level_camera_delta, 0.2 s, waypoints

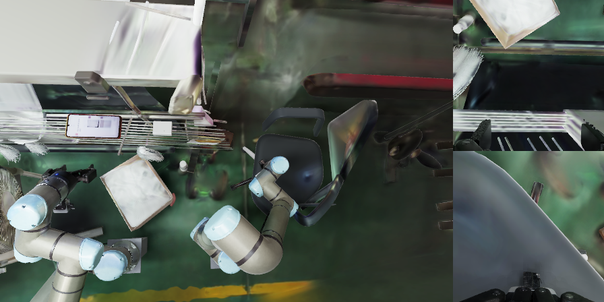R 368 1392 179, 5 100 4, -60 0 80, 1. L -411 983 132, -1 86 50, -100 0 -1, 87. Camera 1800, 11 97 20, 99 -11 0

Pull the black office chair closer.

R496501498499500501499
